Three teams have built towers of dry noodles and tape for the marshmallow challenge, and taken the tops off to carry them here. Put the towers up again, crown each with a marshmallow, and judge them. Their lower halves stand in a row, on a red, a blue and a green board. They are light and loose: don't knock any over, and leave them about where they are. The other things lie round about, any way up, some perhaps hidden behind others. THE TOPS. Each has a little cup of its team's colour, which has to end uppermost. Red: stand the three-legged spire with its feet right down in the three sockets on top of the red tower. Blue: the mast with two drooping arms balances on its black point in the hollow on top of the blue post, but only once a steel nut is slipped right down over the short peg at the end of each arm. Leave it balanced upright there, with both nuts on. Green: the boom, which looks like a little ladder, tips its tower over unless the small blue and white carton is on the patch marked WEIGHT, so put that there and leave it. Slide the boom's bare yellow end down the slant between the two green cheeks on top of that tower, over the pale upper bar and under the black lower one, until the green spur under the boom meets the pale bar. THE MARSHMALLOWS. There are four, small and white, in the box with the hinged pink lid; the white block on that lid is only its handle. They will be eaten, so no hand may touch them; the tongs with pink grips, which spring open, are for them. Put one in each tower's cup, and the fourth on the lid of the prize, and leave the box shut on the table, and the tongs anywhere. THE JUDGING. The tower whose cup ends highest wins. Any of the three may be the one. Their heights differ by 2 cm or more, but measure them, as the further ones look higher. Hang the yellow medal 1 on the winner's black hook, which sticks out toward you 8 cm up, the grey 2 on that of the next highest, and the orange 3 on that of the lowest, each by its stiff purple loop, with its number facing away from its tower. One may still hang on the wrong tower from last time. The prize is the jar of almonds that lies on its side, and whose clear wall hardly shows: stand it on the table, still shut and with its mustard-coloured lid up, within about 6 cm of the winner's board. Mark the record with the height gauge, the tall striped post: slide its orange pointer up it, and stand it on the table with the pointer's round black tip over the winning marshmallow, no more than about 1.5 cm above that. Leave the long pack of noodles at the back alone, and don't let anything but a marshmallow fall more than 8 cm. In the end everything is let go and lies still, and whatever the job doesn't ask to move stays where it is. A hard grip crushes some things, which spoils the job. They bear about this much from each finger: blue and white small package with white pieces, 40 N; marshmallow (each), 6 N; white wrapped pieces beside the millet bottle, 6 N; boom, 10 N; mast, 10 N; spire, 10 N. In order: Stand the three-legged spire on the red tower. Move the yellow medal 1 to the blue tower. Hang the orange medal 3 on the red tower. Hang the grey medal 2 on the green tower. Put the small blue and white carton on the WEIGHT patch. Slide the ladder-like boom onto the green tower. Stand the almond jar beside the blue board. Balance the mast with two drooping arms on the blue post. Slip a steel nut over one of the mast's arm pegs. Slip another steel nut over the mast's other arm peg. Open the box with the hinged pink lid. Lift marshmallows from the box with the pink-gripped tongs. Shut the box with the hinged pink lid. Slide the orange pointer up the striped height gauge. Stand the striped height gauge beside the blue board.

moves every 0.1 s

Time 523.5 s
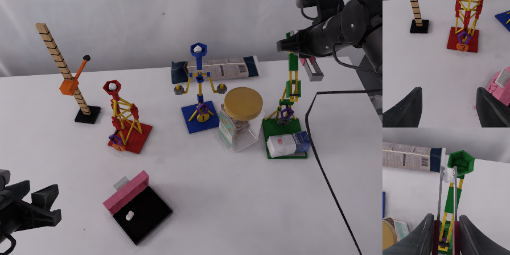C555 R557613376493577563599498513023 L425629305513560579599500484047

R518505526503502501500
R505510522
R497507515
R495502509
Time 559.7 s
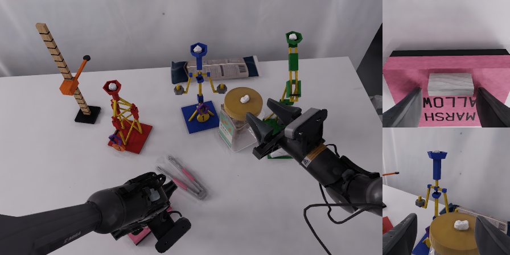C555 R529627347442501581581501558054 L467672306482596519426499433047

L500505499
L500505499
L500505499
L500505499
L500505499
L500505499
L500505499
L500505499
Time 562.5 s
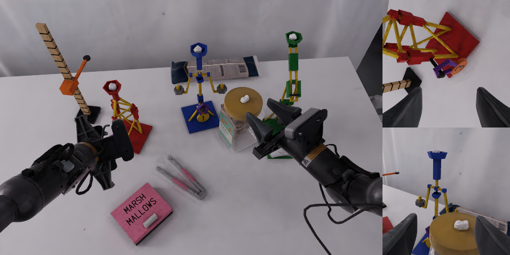C555 R529627347442501581581501558054 L444648341504573568535562430047

L470475542519478467500
L470480542517480466500
L470482541516480464500
L469484539516484463500
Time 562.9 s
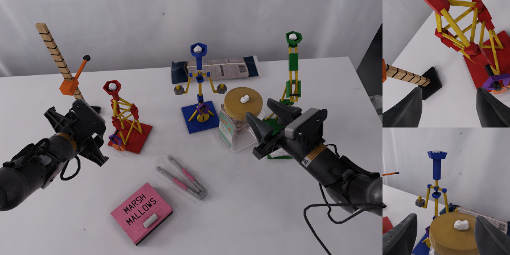C555 R529627347442501581581501558054 L434646353510557581570554453047

L468483538516486463500
L465481536517487462500
L463480534517489463500
L462480531517491465500
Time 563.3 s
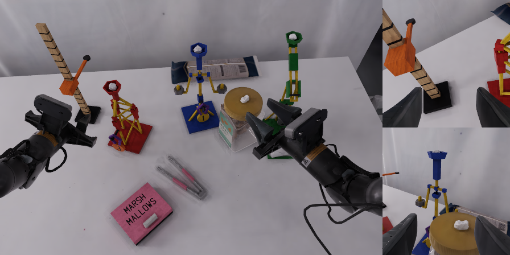C555 R529627347442501581581501558054 L423646363516538591592526472047

L462481528517492467500
L470483529514494474500
L476485531512496479500
L488486530509497488500
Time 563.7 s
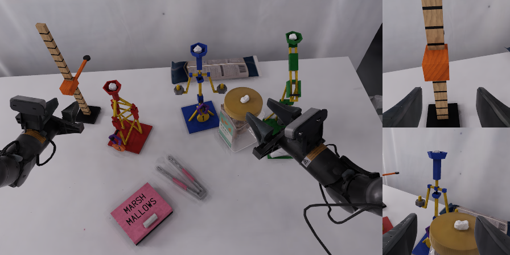C555 R529627347442501581581501558054 L414646372519522596598502480047

L495487528507498494500
L497486519505498498500
L498485512504499499500
L497486506503499499500
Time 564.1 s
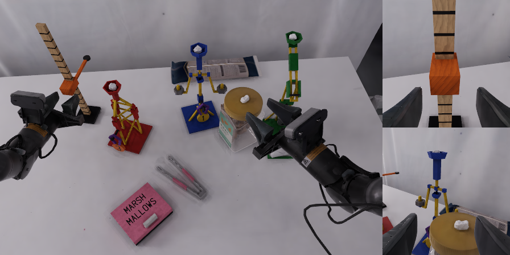C555 R529627347442501581581501558054 L413646376519519596598500480047

L497487505503498499500
L497487504503498500500
L497487504503499500500
L496487504503499500500
L496487504503499500500
L496487504503499500500
L497487504503499500500
L497487504503499500500
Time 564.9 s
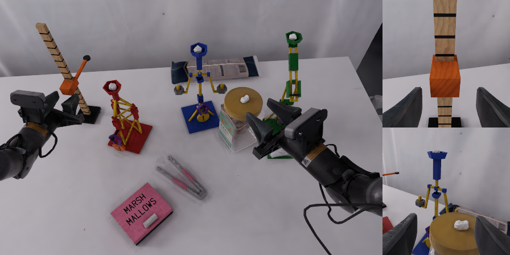C555 R529627347442501581581501558054 L414646377519518596598499481047

L497489503
L497490503
L497490503
L497490503
L497490503
L497490503
L498491502
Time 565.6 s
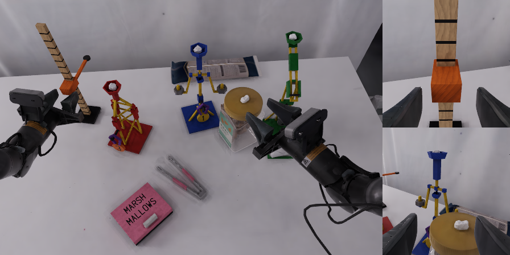C555 R529627347442501581581501558054 L413644377519517597598499481047

L498494501
L499495500
L499496500
L499496500
L499496500
L499496500
L499496500
L499497500
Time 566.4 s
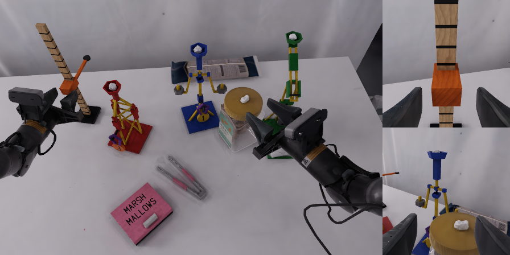C555 R529627347442501581581501558054 L413643377519517597598500481047

hold
hold
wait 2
L500501506
L501502512
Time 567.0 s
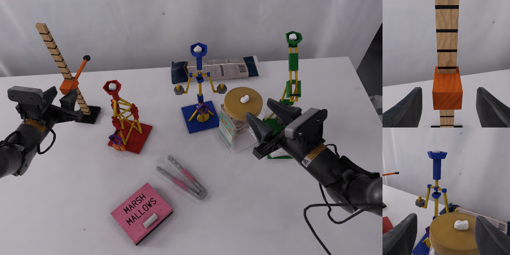C555 R529627347442501581581501558054 L413642378519516597598500481047

L501504516
L503508516
L504510513
L505509511
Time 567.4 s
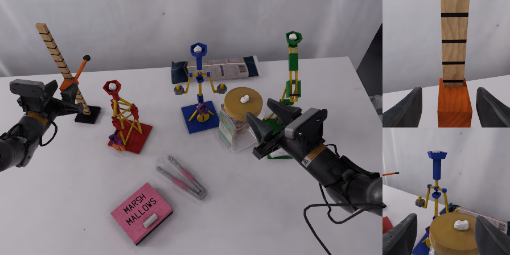C555 R529627347442501581581501558054 L413642383518515597598501481047

L504509509
L504509509
L504508506
L504508506
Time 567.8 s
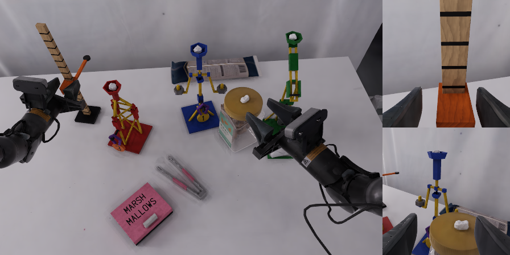C555 R529627347442501581581501558054 L413643386518515597598501481047

L504508507
L503508506
L503508504
L502508501
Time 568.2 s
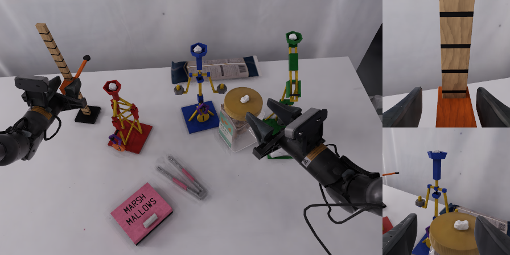C555 R529627347442501581581501558054 L413643387518515597598501482047

L502507501
L502507501
L502507500
L502507500
L503508500
L502508500
L502507500
L502508500
L503508500
L503508500
L503508500
L502507500
L502507500
L502506500
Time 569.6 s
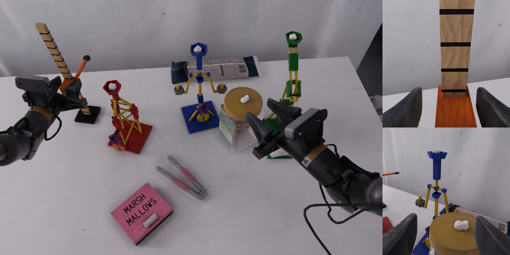C555 R529627347442501581581501558054 L414643387518515597598500482047

L502506500
L502506500
L501505500
L501503500
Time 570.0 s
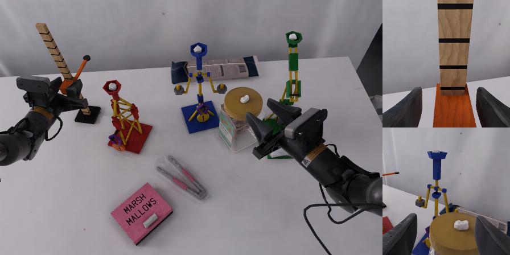C555 R529627347442501581581501558054 L414644387518516597598500481047

L501503500
L501503500
L501503500
L500503500
L500502500
L501502500
L501502500
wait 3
L500501500500500500495
L500501500500499500495
L500501500500499500490
L500501500500500500490
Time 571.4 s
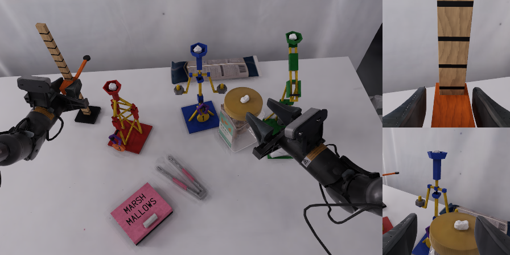C555 R529627347442501581581501558054 L414644388518516597598499482037

L500501499500500501490
L500501499500500501490
L500501499500500501490
L499501499500500501493
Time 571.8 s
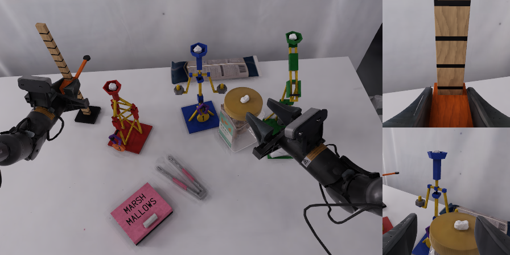C555 R529627347442501581581501558054 L414644388518516597598499482028

L499501499500500501495
L499501499500500501495
L499501499500500501505
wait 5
L500485500502501500500
L501470500504501499500
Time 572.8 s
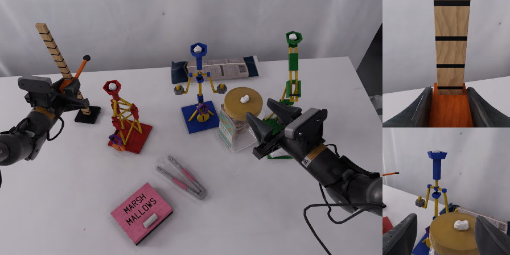C555 R529627347442501581581501558054 L414644388518516597598500482028

L502459499503501499500
L502449499503501499500
L502445500503501499500
L501443500503501499500
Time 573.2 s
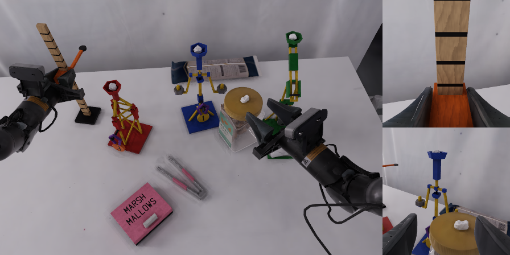C555 R529627347442501581581501558054 L415633387518517597598500482028

L501444500503501499500
L501444499503501499500
L501447499
L501449499
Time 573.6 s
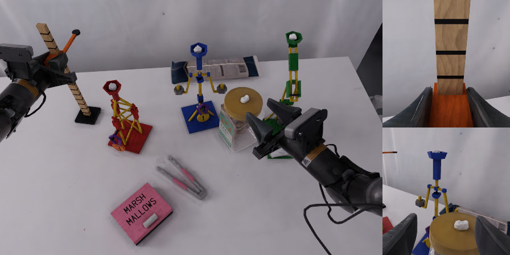C555 R529627347442501581581501558054 L415621387518517597598500482028

L501455499502501499500
L500459499
L500465499
L500470498
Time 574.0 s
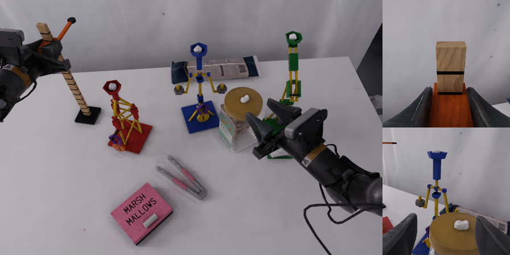C555 R529627347442501581581501558054 L415612388519517597598500481028

L500476499
L499480499
L498487499501499500500
L497493500
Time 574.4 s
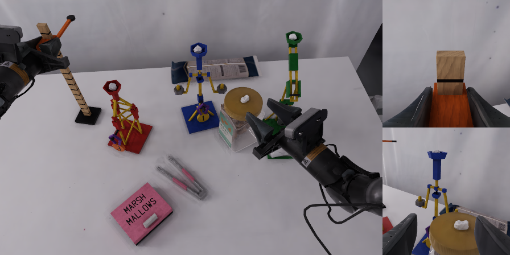C555 R529627347442501581581501558054 L415611387519517597598500481028

L497493500
L497492500
L497492500
L497492500
L497492500
L497492500
L497492500
L497493500
L497493500
L497493500
L497493500
L497493500
L497493500
L498494500
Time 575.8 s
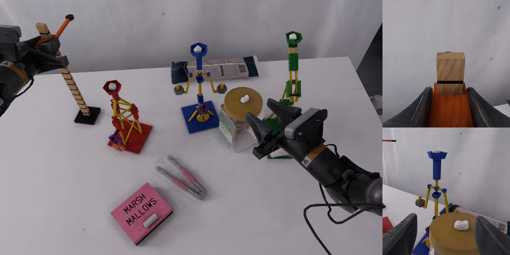C555 R529627347442501581581501558054 L414611388519517597598500481028

L499495500
L500496499
L501497499
L501497499
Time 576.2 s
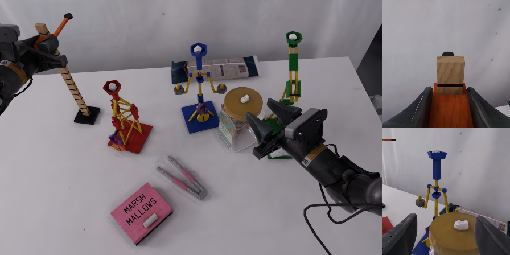C555 R529627347442501581581501558054 L414610387518517597598500482028

L501498500
L501498500
L501498500
L501498500
L501498500
L501498500
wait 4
L501499500499500500517
L501500500499500500517
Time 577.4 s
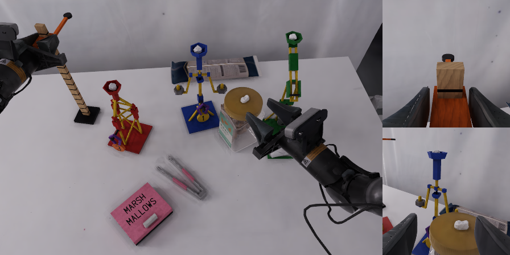C555 R529627347442501581581501558054 L414608388518515597598500482038

L501501499499500500511
L500509500
L500512500
L500512500
L500512500
L500512500
L500512500
L500512500
L500512500
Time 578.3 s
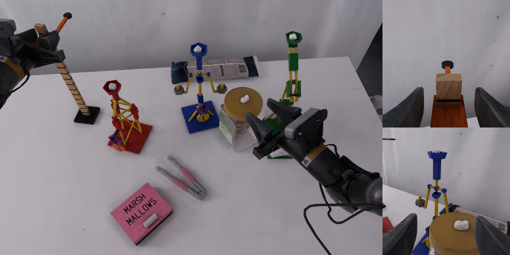C555 R529627347442501581581501558054 L414606387518514597598500482044

L500511500
L500509501
L500508501
L500508501
L501508501
L500507501
L500508501
L501507501
L501507501
L500508501
L501507501
L501507501
L501513501500500499500
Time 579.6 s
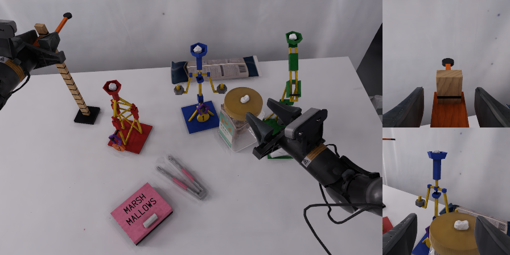C555 R529627347442501581581501558054 L414607387518515597598501482044

L501518502502500499500
L501523503504500498500
L503524503506501497500
L503522503508501497500
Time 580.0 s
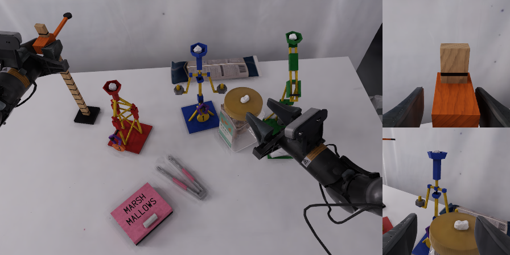C555 R529627347442501581581501558054 L413613388517511598599500483044

L504519503508502498500
L504515502507501498500
L504513501506501498500
L503511501505501498500
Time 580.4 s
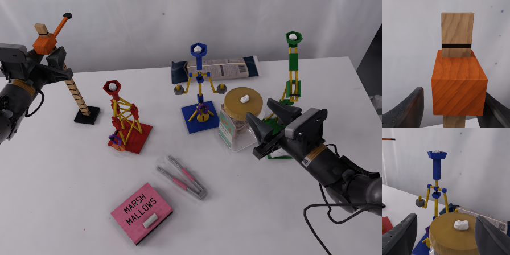C555 R529627347442501581581501558054 L413618388517505598599500483044

L503511501505501499500
L504509501504501499500
L504509501504501499500
L504510501504501498500
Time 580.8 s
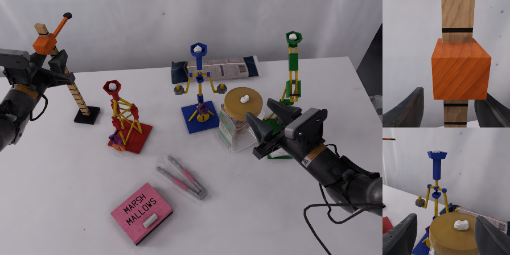C555 R529627347442501581581501558054 L413620388517501599599501483044

L504509501503501498500
L504507500
L505504500
L505503500
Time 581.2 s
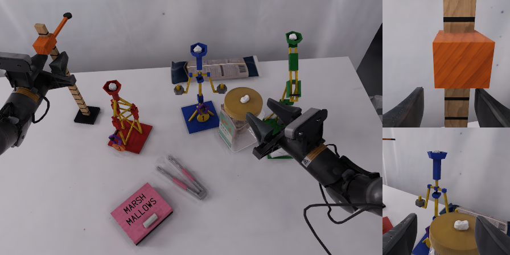C555 R529627347442501581581501558054 L413621388517500599599500483044

L505503500
L505503500
L505503500
L504503500
L503502500
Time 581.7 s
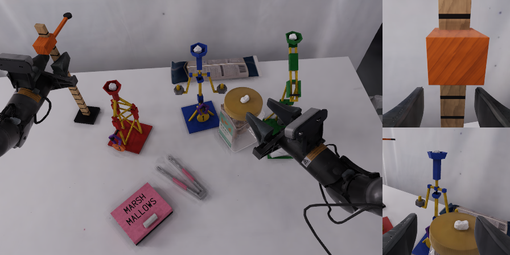C555 R529627347442501581581501558054 L414622388518499598598500482044

hold
hold
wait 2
L500500500500500500492
L500501500500500500492
